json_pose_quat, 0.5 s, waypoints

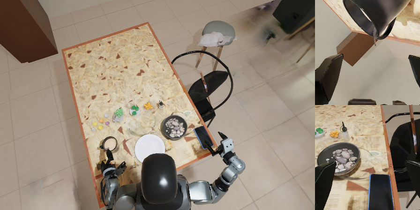R 243 -268 199, 86 42 -29, 42 -91 -7, 82. L 175 288 128, 81 39 -44, -59 45 -67, 82. Camera 17 18 1082, 43 -1 -90, -3 -100 0
{"right": {"position": [0.243, -0.268, 0.199], "rotation": [0.154, -0.788, -0.152, -0.577], "gripper": 0.082}, "left": {"position": [0.175, 0.288, 0.128], "rotation": [0.517, -0.513, 0.677, -0.106], "gripper": 0.082}}

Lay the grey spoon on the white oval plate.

{"left": {"position": [0.186, 0.293, 0.121], "rotation": [0.516, -0.513, 0.677, -0.108], "gripper": 0.026}}
